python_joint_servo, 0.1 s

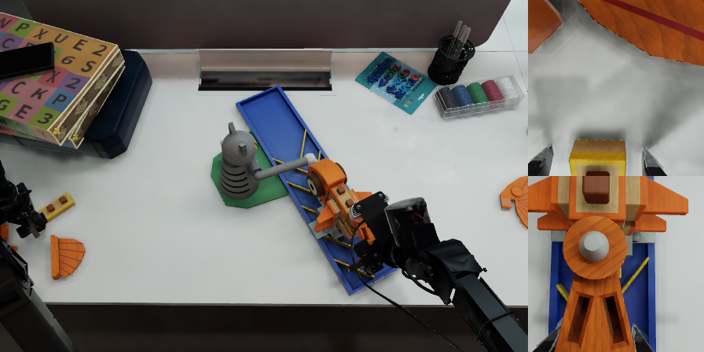R joints 21 70 54 -42 -1 -7, 289 -191 126, 46 20 -87, 46 -89 4, 41. L joints 32 132 110 -67 1 -98, 384 538 15, 0 0 -100, 76 65 0, 53. Camera 5 1 938, 47 2 -88, 0 -100 -2
right.servo_j([0.369, 1.225, 0.950, -0.737, -0.012, -0.127])
right.gripper.move(0.041)
left.servo_j([0.557, 2.302, 1.926, -1.171, 0.017, -1.702])
left.gripper.move(0.053)

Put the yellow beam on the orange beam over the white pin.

right.servo_j([0.373, 1.231, 0.952, -0.732, -0.010, -0.128])
right.gripper.move(0.000)
left.servo_j([0.557, 2.302, 1.927, -1.171, 0.017, -1.702])
left.gripper.move(0.013)
